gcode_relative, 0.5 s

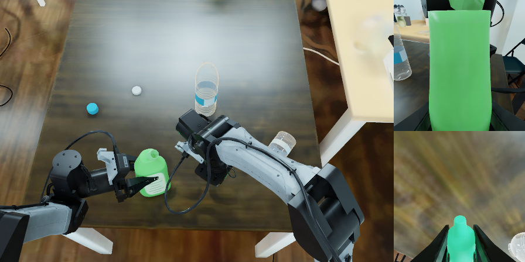R 306 -53 61, 10 -11 -99, 83 -55 14, 26. L 276 115 135, 31 -94 -13, -95 -32 4, 41. Camera 2 1 883, 45 1 -89, 3 -100 1

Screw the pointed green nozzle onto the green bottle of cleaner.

T1 G91 G1 X24.0 Y26.7 Z89.2 A20.3 B-28.3 C-14.0 S15.4
T2 G91 G1 X0.0 Y0.0 Z0.0 A0.0 B0.0 C0.0 S30.1
